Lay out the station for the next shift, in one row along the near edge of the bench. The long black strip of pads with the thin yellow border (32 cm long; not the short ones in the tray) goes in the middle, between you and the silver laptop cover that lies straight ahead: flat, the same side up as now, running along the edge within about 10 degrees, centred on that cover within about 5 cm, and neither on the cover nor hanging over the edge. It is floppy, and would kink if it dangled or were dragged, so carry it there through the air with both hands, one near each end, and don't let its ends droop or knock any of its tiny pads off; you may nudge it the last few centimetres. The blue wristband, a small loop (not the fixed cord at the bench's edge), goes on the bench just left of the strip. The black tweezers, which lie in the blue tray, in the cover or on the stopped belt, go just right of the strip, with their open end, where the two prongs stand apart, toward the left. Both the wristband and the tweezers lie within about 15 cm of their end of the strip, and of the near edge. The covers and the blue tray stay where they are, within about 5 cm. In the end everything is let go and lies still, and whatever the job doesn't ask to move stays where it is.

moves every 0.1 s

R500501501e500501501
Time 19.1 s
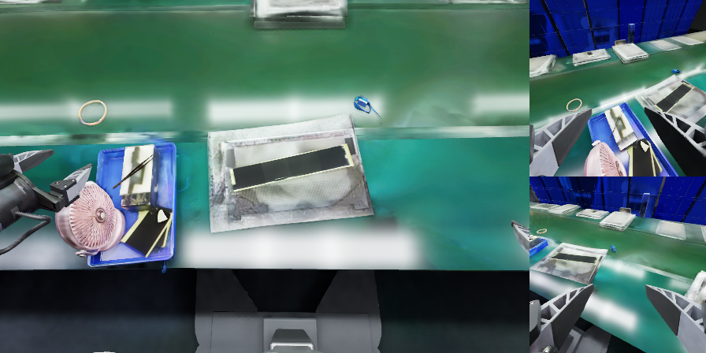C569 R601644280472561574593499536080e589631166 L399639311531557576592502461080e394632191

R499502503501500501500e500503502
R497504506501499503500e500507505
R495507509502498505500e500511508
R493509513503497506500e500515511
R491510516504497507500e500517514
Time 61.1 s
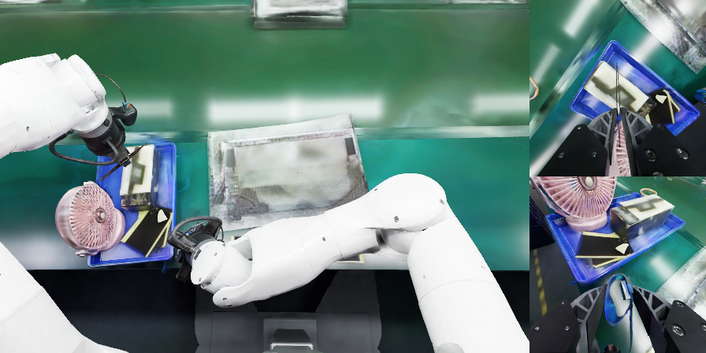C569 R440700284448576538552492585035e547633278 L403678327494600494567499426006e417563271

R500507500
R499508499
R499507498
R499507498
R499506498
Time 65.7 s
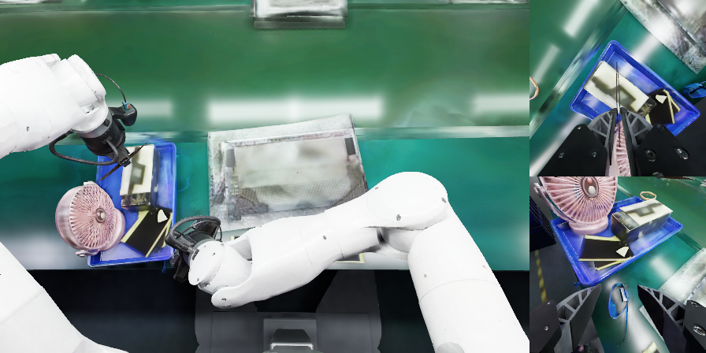C569 R440697284447576538551493585056e547631279 L403678327494600494567499426006e417563271

R501499502
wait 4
R507501510500502499500e505497502
R526501538500509496500e516490505
R552497575500518494500e530481509
R580488607501526493500e545471510
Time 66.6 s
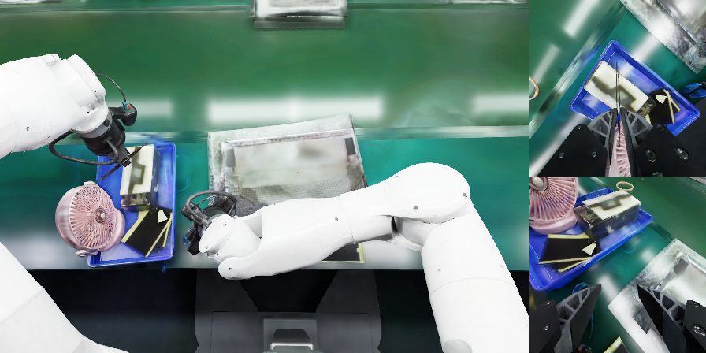C569 R453696303459580545564491576056e554627281 L403678327494600494567499426006e417563271

R604473623502532494500e555463507
R570477579502521497500e536475503
R579466576503523498500e537472499
R605448585501531501500e547464493
R582455570503524501500e537472494
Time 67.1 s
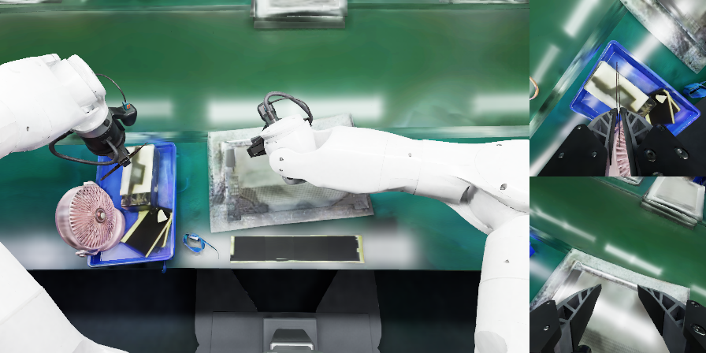C569 R497679347487580558591487538056e576611281 L403678327494600494567499426006e417563271

R582450556503522503500e535473489
R594439550502526507500e540469483
R608423556506529509500e544466477
R584437535505522509500e534475479
R552460518503513506500e520485486
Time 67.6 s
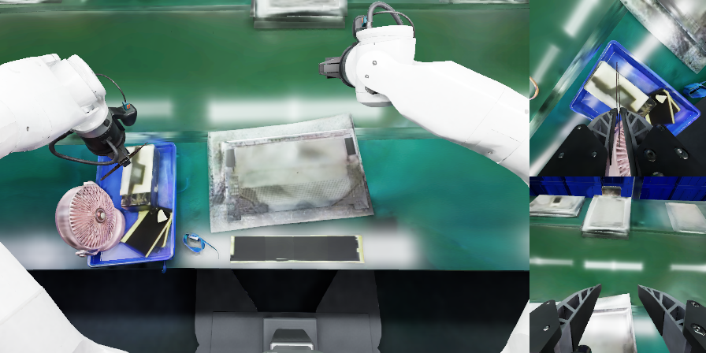C569 R537652367500577564600499501056e592599274 L403678327494600494567499426006e417563271

R523483507501505502500e508494494
R505497502
hold
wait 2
L500500500500501501500e500500500
L501500502500503501500e501500501
